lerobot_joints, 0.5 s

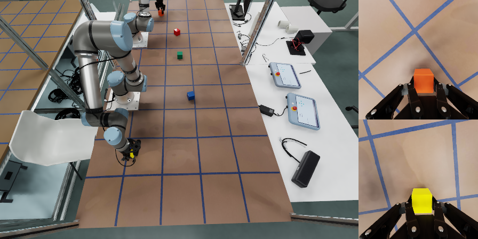R joints -2 -77 123 -136 -89 -83, 114 -842 36, 0 0 -100, -16 -99 0, 49. L joints -13 -108 -117 -46 90 25, 243 834 36, 0 -1 -100, 79 -61 0, 49. Camera 427 -1143 1013, 0 49 -87, 100 -2 -1
{"right_j1.pos": -2.3, "right_j2.pos": -77.3, "right_j3.pos": 123.0, "right_j4.pos": -135.6, "right_j5.pos": -88.7, "right_j6.pos": -82.9, "right_grip.pos": 55, "left_j1.pos": -13.1, "left_j2.pos": -107.8, "left_j3.pos": -117.0, "left_j4.pos": -45.5, "left_j5.pos": 89.7, "left_j6.pos": 24.7, "left_grip.pos": 55}

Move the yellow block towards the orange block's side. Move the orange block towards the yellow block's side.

{"right_j1.pos": -1.0, "right_j2.pos": -84.1, "right_j3.pos": 121.6, "right_j4.pos": -127.6, "right_j5.pos": -88.8, "right_j6.pos": -81.6, "right_grip.pos": 9, "left_j1.pos": -14.5, "left_j2.pos": -101.5, "left_j3.pos": -115.6, "left_j4.pos": -53.1, "left_j5.pos": 89.8, "left_j6.pos": 23.3, "left_grip.pos": 10}
